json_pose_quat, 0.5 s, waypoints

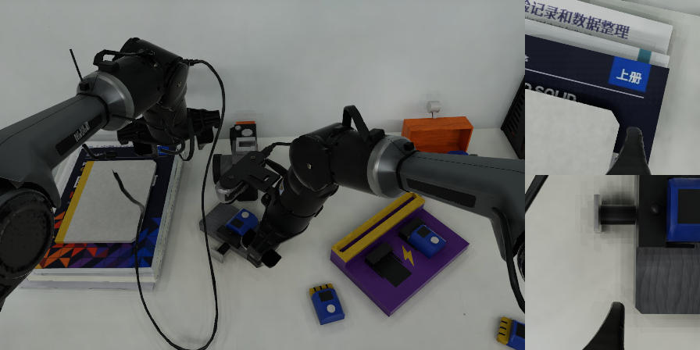R 375 39 41, 16 29 -94, 80 -60 -5, 79. L 512 185 105, 42 10 -90, 22 -98 -1, 63. Camera 6 29 581, 67 3 -74, 0 -100 -4
{"right": {"position": [0.375, 0.039, 0.041], "rotation": [0.095, -0.883, -0.439, -0.140], "gripper": 0.079}, "left": {"position": [0.512, 0.185, 0.105], "rotation": [0.027, -0.970, -0.107, -0.218], "gripper": 0.063}}

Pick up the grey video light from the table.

{"right": {"position": [0.382, 0.049, 0.017], "rotation": [0.097, -0.880, -0.439, -0.150]}}
